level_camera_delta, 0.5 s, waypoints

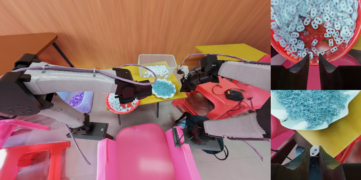R 292 470 338, -47 82 32, 60 3 80, 15. L -77 440 258, -22 79 57, 96 6 28, 16. Camera 549, -3 81 59, 100 4 0

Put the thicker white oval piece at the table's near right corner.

R498533510505490506485 L538536503509490495501
